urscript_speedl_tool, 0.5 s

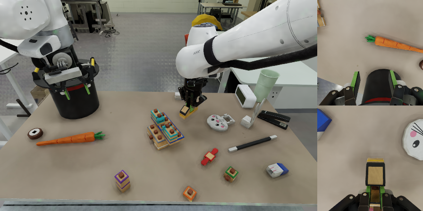R 143 490 603, 0 100 -1, 69 0 -72, 13. L -266 340 488, 4 100 7, -89 7 -46, 54. Camera 562, 1 62 78, 100 -1 0

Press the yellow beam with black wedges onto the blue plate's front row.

speedl(in_tool([-0.025, 0.002, -0.043, -0.01, 0.00, -0.40]), a=5) # right
rq_move(255) # right
speedl(in_tool([0.000, 0.000, 0.000, 0.00, 0.00, 0.00]), a=5) # left
rq_move(87) # left
